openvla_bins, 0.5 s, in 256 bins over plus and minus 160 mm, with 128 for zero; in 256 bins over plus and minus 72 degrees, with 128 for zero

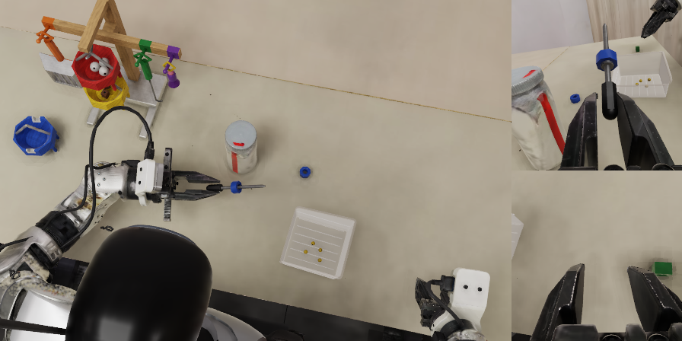R 265 177 929, -5 -43 90, 98 16 13, 33. L -67 27 951, 100 4 -2, -4 98 -17, 11. Camera 992, 0 -35 -94

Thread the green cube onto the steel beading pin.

146 139 131 124 137 129 106 128 128 128 128 128 128 0
